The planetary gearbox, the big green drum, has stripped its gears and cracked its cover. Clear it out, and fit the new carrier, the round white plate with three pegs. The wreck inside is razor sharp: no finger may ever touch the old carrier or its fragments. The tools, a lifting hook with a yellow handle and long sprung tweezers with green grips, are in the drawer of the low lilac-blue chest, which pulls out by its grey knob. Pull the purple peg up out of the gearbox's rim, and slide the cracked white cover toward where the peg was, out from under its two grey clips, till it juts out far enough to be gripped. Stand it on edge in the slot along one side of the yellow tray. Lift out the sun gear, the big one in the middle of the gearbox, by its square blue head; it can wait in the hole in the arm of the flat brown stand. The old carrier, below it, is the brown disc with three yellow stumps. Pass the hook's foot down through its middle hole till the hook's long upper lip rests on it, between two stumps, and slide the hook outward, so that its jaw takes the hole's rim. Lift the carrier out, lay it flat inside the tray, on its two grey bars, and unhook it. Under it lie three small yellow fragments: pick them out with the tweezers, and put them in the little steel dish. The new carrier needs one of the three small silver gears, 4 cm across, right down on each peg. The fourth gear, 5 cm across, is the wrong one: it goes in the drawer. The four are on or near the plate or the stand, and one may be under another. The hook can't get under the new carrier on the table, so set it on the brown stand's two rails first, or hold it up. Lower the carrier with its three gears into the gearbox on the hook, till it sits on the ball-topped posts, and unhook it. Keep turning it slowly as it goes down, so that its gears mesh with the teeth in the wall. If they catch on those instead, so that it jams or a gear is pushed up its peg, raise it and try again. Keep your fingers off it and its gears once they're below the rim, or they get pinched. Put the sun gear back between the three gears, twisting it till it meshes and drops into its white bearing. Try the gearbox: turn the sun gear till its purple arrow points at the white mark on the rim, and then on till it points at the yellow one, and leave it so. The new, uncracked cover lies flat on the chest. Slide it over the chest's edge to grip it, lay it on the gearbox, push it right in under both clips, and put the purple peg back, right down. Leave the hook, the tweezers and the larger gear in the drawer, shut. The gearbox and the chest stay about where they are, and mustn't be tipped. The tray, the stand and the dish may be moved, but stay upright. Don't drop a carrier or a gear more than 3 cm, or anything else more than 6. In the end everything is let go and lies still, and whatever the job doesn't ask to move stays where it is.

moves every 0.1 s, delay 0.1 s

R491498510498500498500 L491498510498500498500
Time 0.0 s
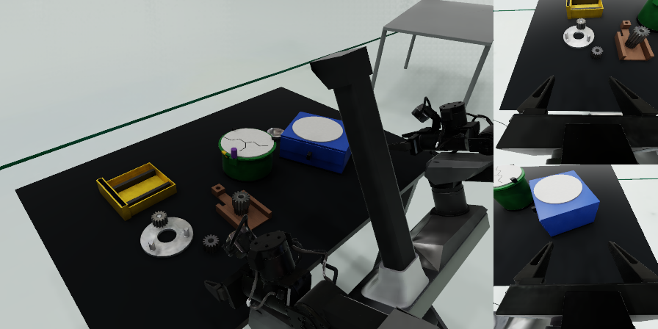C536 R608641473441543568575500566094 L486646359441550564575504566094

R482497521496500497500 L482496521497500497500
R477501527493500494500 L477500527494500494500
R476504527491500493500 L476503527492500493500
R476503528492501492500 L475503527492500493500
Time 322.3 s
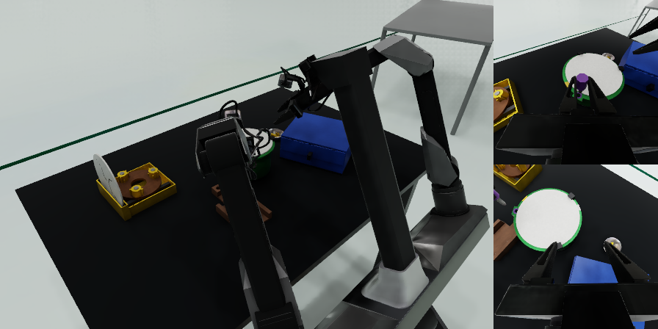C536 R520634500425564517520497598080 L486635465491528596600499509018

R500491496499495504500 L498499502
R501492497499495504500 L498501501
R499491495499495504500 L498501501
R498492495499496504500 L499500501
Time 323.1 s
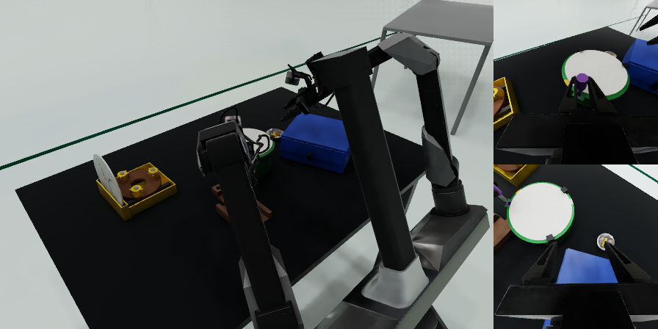C536 R525634504425564515517497598080 L486639465491527596600499510018

R493491492499496504500 L499494501
R491492490499496504500 L498492501
R492493490499496504500 L498492501
R491493490498496504500 L499495501
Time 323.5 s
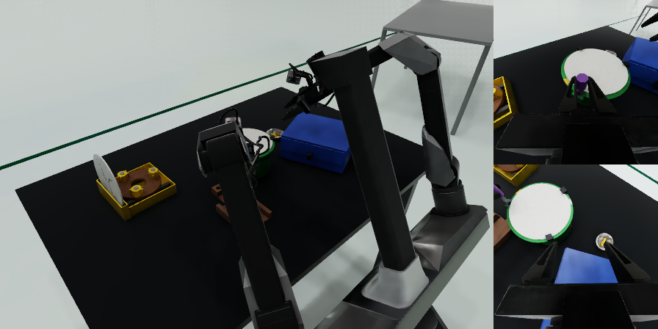C536 R525633504425564515517497598080 L486640465492528596600499509018

R491492490499496504500 L499495501
R493494492499497503500 L499496501
R496496496 L500497500
R498497498
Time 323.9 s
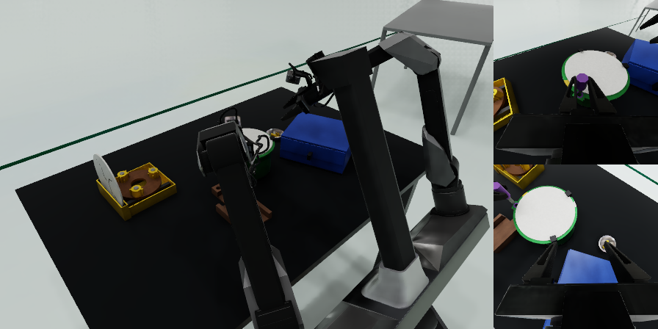C536 R524632502423563512514498599080 L486638465491527596600499509018

R498498499
hold
hold
hold
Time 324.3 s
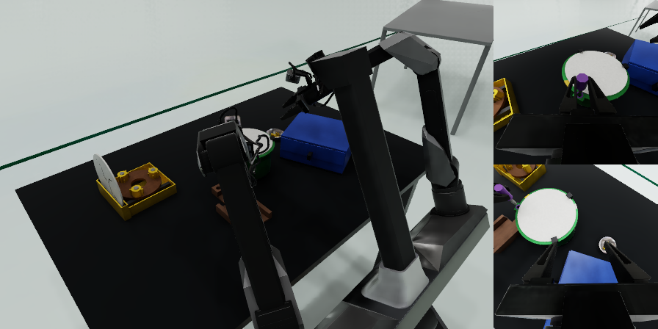C536 R524632502423562512514498599080 L486638465491526596600499509018

hold
L500505499
L499509497500499499490
L499509497
L500510498
L500509500
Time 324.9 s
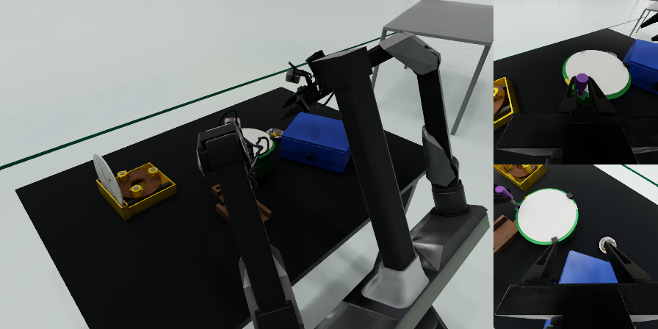C536 R523632502422562512514498599080 L485639465491526596600500510018

L500510500
L501511500
L500510500
L500510500
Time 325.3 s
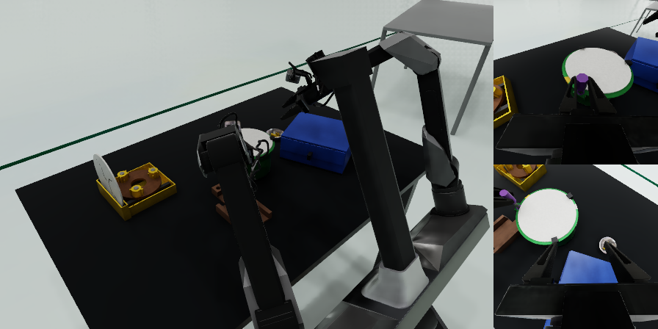C536 R523632502422562512514498599080 L486642465491525596600500510018

L500508499
L500506499
L500504499
L500503499
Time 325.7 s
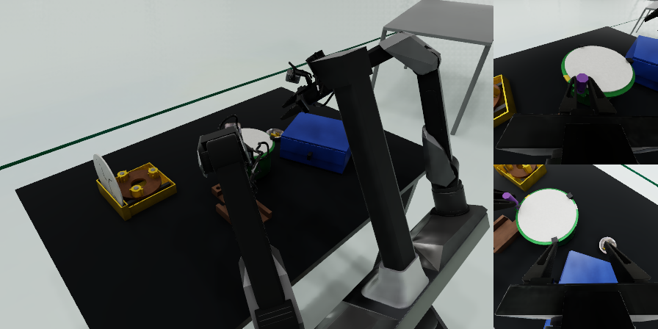C536 R523632502422562512514498599080 L486643465491525596600500510018

L499504499
L499503500
L499502500
hold
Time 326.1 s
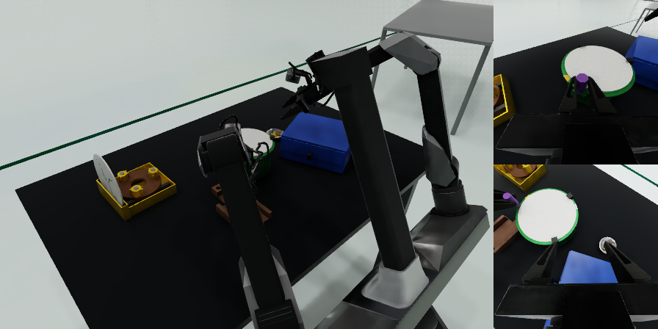C536 R523632502422562512514498599080 L486643465491525596600499509018

hold
L500504500
L500507501
L500508501
L500505501500500500523
L500501500500500500523
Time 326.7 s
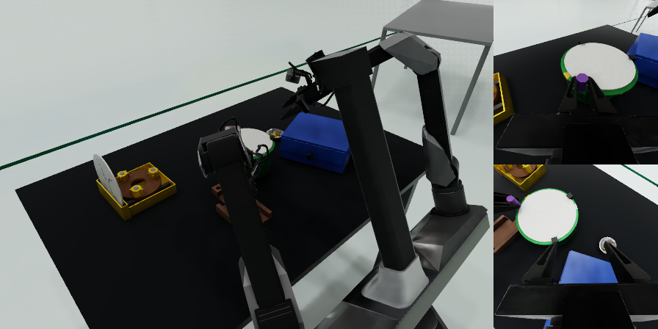C536 R523632502422562512514498599080 L485645465491526596600499510022

L500500500500500500518
L500498501
L500498501
L500498501
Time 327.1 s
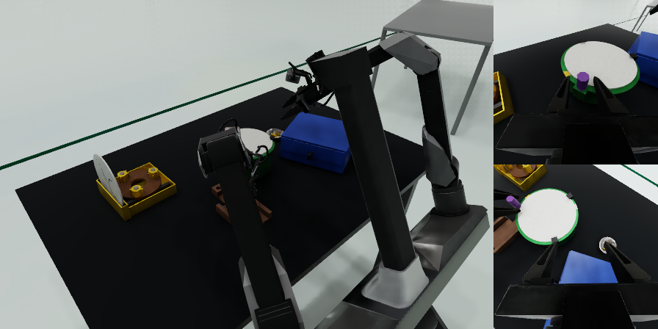C536 R523632502422562512514498599080 L485646465491526596600499510039

L500498501
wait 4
L501491494
L502483487
L502475481501500500507
L502471478502500500507
L501476473501500500531
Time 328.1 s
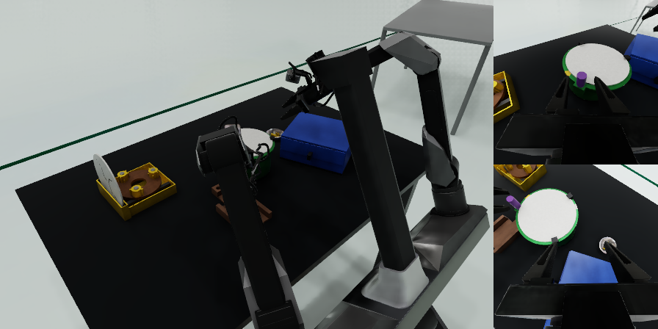C536 R523632502422562512514498599080 L486640459491526596600499509045

L500481472501500500528
L499486474501500500516
L499489480
L499491483500500500507
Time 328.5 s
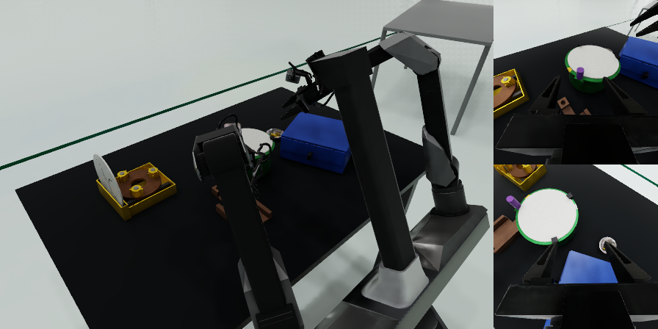C536 R523632502422562512514498599080 L486635450491526596600499509073

L499493486500500500507
L499494488
L499496490
L499496491
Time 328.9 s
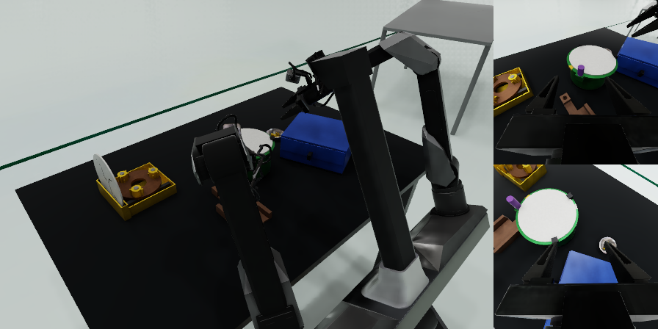C536 R523632502422562512514498599080 L486633445491526596600499509079

L500497492
L500497492
L500497492
L499497495
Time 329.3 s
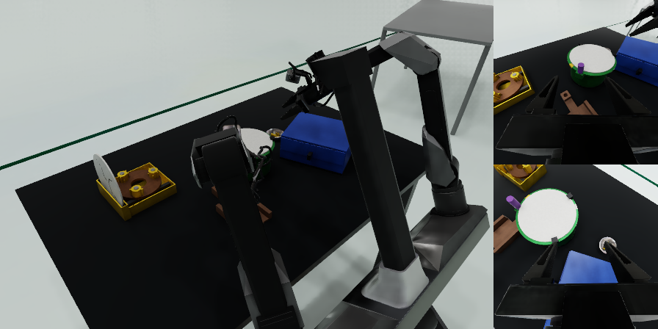C536 R523632502422562512514498599080 L486632443491527596600499509079

L499498498
hold
hold
hold
